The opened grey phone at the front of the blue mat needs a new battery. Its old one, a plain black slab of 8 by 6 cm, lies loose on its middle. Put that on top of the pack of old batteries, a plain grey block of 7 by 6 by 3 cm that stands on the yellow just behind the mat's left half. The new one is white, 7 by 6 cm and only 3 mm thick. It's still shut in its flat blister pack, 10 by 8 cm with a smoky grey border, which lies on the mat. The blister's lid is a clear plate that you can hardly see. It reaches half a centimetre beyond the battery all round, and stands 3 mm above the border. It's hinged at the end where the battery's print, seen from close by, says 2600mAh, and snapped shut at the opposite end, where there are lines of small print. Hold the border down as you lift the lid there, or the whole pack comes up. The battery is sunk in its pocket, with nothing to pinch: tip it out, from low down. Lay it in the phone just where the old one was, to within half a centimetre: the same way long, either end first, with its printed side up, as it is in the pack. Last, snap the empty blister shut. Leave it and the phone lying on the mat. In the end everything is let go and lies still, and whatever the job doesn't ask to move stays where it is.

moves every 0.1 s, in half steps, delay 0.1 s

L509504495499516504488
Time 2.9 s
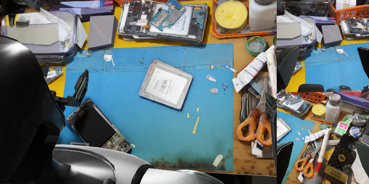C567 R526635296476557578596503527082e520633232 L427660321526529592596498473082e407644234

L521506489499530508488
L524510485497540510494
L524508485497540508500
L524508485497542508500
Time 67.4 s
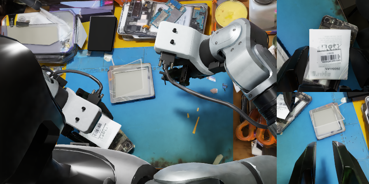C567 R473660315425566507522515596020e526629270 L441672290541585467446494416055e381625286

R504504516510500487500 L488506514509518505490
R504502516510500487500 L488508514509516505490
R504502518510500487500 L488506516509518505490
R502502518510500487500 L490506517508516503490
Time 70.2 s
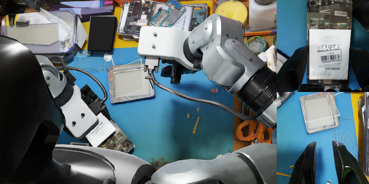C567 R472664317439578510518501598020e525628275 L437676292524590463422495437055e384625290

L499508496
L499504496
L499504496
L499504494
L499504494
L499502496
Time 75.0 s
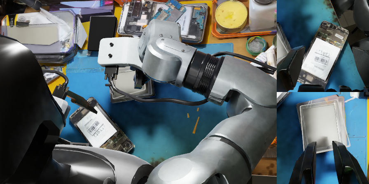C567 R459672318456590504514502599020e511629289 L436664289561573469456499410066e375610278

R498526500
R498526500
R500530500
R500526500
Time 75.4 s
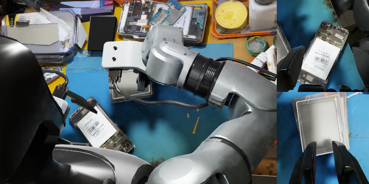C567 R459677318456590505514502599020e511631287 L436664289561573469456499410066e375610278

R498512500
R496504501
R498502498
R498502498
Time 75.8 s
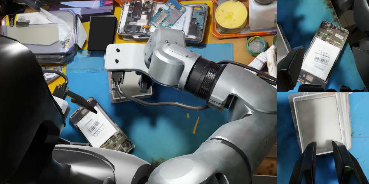C567 R459679318456590505514502599020e511632287 L436664289561573469456499410066e375610278

R500468498
R502436498
R518414496501498510540
R531414492503500520540
R545420492504500528536
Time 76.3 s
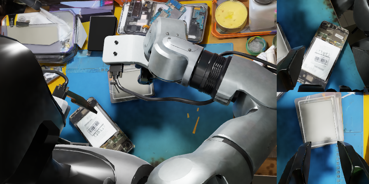C567 R463670319455589506514501599043e515628287 L436664289561573469456499410066e375610278

R543420490504496534517
R526444497505494524506
R502464500506494513500
R492484501503496506500
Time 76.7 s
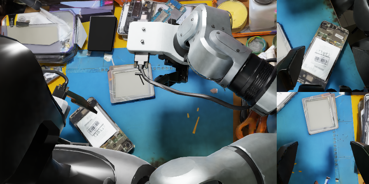C567 R471659318443582507515501599069e524625280 L436664289561573469456499410066e375610278

R496492501
R498494500
R498496500
R498496500
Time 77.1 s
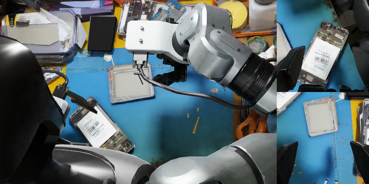C567 R470658318442581507514501599069e524625280 L436664289561573469456499410066e375610278

hold
hold
hold
hold
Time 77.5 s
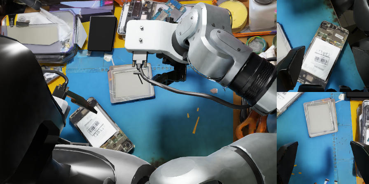C567 R470658318442581507514501599069e524625280 L436664289561573469456499410066e375610278

hold
hold
hold
hold
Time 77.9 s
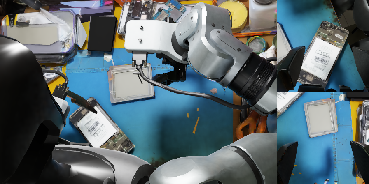C567 R470658318442581507514501599069e524625280 L436664289561573469456499410066e375610278

hold
hold
hold
hold
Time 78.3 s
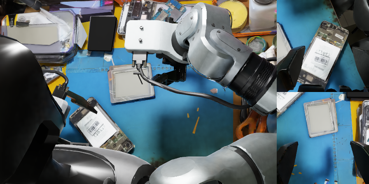C567 R470658318442581507514501599069e524625280 L436664289561573469456499410066e375610278

done
